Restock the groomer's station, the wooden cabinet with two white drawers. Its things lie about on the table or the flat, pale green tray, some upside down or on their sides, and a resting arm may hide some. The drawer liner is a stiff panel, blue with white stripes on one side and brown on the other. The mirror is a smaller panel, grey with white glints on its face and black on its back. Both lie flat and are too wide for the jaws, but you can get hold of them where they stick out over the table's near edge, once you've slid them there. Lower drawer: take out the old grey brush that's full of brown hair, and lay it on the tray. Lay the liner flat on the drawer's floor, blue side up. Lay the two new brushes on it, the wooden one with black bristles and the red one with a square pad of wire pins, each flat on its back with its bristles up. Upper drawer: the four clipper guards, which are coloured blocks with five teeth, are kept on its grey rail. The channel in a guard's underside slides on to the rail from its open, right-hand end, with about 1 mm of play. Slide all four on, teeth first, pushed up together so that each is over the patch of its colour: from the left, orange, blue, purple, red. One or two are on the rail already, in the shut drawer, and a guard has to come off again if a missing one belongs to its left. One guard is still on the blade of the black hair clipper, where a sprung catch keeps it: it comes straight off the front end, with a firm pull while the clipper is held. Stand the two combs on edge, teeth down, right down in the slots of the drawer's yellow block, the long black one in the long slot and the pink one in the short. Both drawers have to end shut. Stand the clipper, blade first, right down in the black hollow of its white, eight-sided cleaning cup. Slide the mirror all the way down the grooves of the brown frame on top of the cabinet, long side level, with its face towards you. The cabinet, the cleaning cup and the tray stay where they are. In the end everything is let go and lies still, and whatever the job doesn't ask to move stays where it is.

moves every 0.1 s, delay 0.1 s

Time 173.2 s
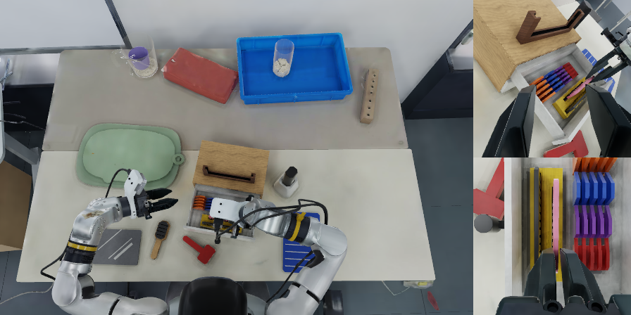C569 R490749297457590507518501598004e546704277 L454728312586539533550449430038e408709253

R497505500
R496505501
R498506502501499502497
R500507502501500503497
R502509501501500505497
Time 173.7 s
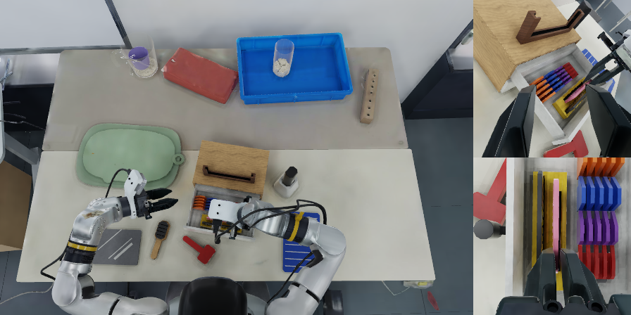C569 R488751296455589506517502599004e545705277 L454728312586539533550449430038e408709253

R500500500500500500497
R500500500500500500497
R501500500
R501501499
R501502499
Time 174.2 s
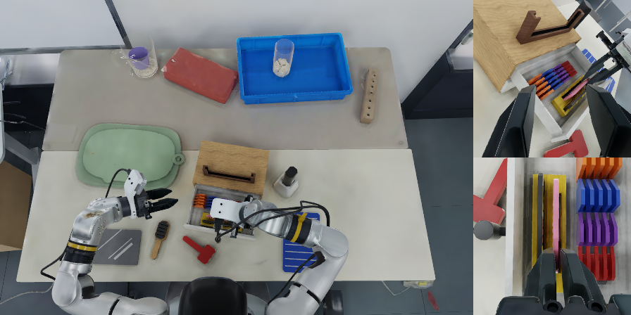C569 R488751297452588508517500598004e547706277 L454728312586539533550449430038e408709253

R501502498
R503498499499500497497
R504494499498500494497
R505491500498500493497
R503490500498500494497
R503493500499500496497
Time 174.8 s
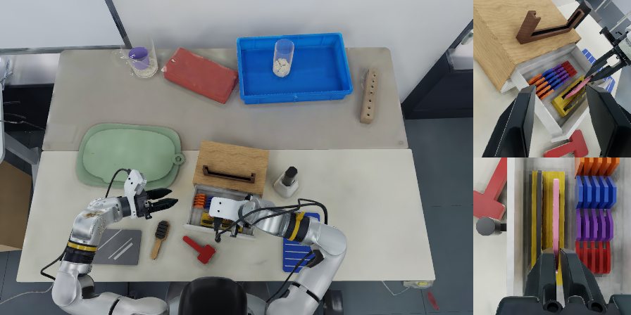C569 R489749298457590507518500598004e545704278 L454728312586539533550449430038e408709253

R501495500
R500499500
R500501500
R499502501
R499503500e500496500
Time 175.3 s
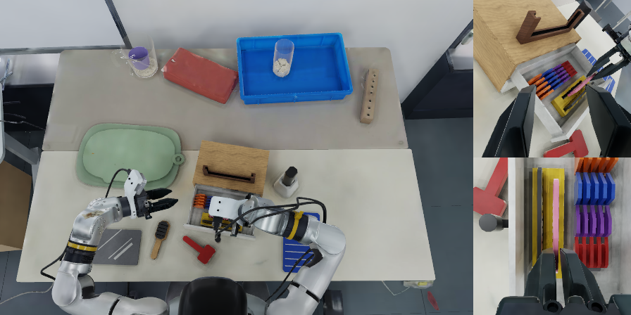C569 R490748297460591506518501598004e544702278 L454728312586539533550449430038e408709253

R499502501e500495500
hold
hold
R499498501
R499498502
